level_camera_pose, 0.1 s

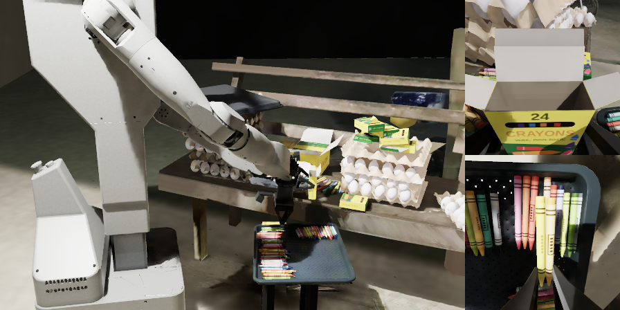R 182 878 1700, -7 100 -3, 3 3 100, 15. L 311 799 1870, 96 26 -11, -12 0 -99, 71. Base. Camera 856, 0 34 94, 100 0 0
R546720675493600497503503600015 L578700717596526489488500401071 B500500500

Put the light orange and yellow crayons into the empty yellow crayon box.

R550711674500600502493498600000 L578700717596526488488500401066
